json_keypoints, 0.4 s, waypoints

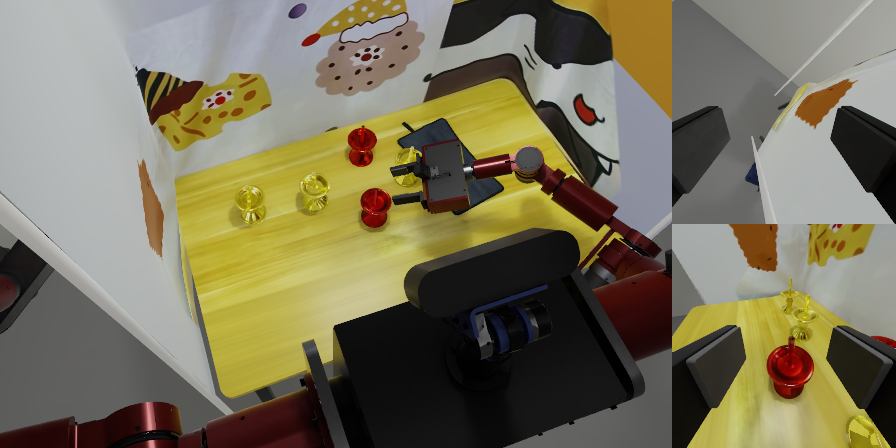R 462 -134 159, 29 89 -34, 95 -31 0, 63. L 351 507 428, 58 1 -82, 49 -80 34, 78. Camera -89 196 1169, 44 -15 -88, -32 -95 0
{"right": {"points": [427.2, -240.8, 200.3, 422.9, -120.8, 159.3, 501.7, -146.5, 159.4]}, "left": {"points": [281.6, 506.1, 525.6, 375.2, 467.8, 444.5, 326.8, 546.0, 410.9]}}

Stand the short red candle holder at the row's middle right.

{"right": {"points": [437.2, -223.2, 176.0, 436.5, -104.2, 135.2, 508.1, -127.6, 135.3]}}
